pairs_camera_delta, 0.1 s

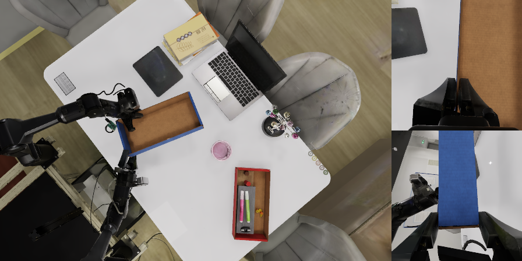R -262 94 910, 14 -97 22, 10 24 97, 55. L -232 -69 933, 50 5 87, 35 90 -26, 2. Camera 1063, 0 -9 -100

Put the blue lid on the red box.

R: position x=+0 y=+1 z=-3 rotation rx=-0.1 ry=+0.0 rz=-0.1 grip=-6 | L: grip=-2
